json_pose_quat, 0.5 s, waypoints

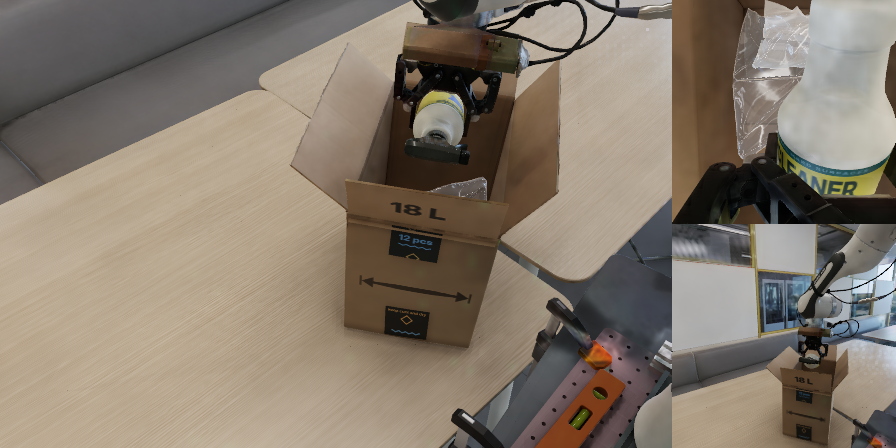R 474 -129 315, -1 8 -100, 87 50 3, 69. Camera 78 534 877, 47 -53 -71, -75 -67 0
{"arm": {"position": [0.474, -0.129, 0.315], "rotation": [0.024, -0.499, -0.866, -0.032], "gripper": 0.069}}

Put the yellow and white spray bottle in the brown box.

{"arm": {"position": [0.501, -0.191, 0.178], "rotation": [0.045, -0.536, -0.843, -0.012], "gripper": 0.029}}
